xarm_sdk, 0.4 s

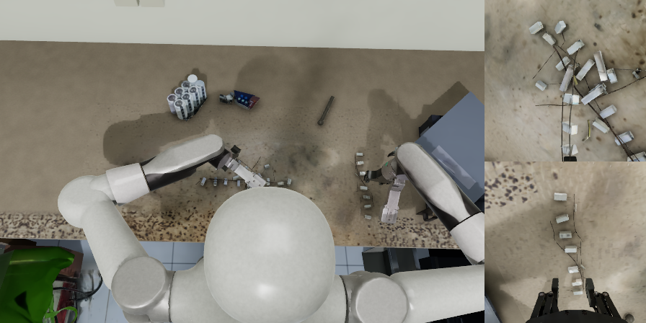R 362 -388 117, 13 -2 -99, 15 99 0, 36. L 442 66 71, 28 -21 -94, -74 57 -35, 1. Camera -10 37 1220, 36 0 -93, 2 -100 1
right.set_servo_cartesian([361.5, -388.1, 117.4, 179.9, 7.3, 171.6])
right.set_gripper_position(441)
left.set_servo_cartesian([441.6, 65.6, 71.1, -159.5, 0.0, -127.7])
left.set_gripper_position(6)

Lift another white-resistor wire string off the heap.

right.set_servo_cartesian([361.5, -378.4, 116.4, 179.8, 7.3, 171.6])
right.set_gripper_position(290)
left.set_servo_cartesian([440.9, 77.0, 71.2, -159.5, 0.0, -129.7])
left.set_gripper_position(0)
